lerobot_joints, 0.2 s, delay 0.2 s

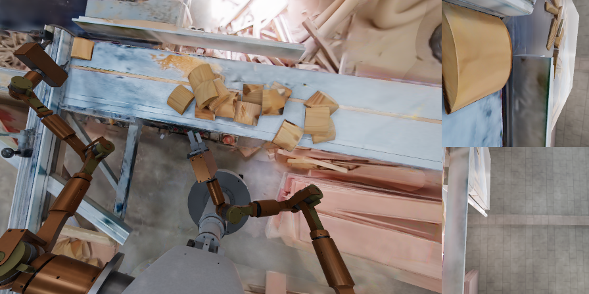R joints 144 -100 -144 -104 -33 66 -36, 488 115 238, 85 52 5, -6 1 100, 84. L joints 42 71 -143 -67 -13 59 -54, 752 893 112, 85 22 -48, 49 1 87, 84. Base. Head 12 46. Camera 468 -28 762, 0 8 -100, 20 -98 -8
{"right_j1.pos": 144.0, "right_j2.pos": -100.4, "right_j3.pos": -144.0, "right_j4.pos": -104.1, "right_j5.pos": -33.1, "right_j6.pos": 66.2, "right_j7.pos": -35.8, "right_grip.pos": 100, "left_j1.pos": 41.9, "left_j2.pos": 71.3, "left_j3.pos": -143.0, "left_j4.pos": -67.1, "left_j5.pos": -12.7, "left_j6.pos": 58.6, "left_j7.pos": -54.0, "left_grip.pos": 100, "forward.pos": 0.0, "left.pos": 0.0, "turn_left.pos": 0.0, "pan.pos": 12.0, "tilt.pos": 46.1}

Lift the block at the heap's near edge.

{"right_j1.pos": 137.7, "right_j2.pos": -94.9, "right_j3.pos": -144.1, "right_j4.pos": -106.0, "right_j5.pos": -38.2, "right_j6.pos": 67.2, "right_j7.pos": -28.9, "right_grip.pos": 100, "left_j1.pos": 41.9, "left_j2.pos": 71.3, "left_j3.pos": -142.9, "left_j4.pos": -67.1, "left_j5.pos": -12.7, "left_j6.pos": 58.6, "left_j7.pos": -54.0, "left_grip.pos": 100, "forward.pos": 0.0, "left.pos": 0.0, "turn_left.pos": 0.1, "pan.pos": 12.0, "tilt.pos": 46.0}
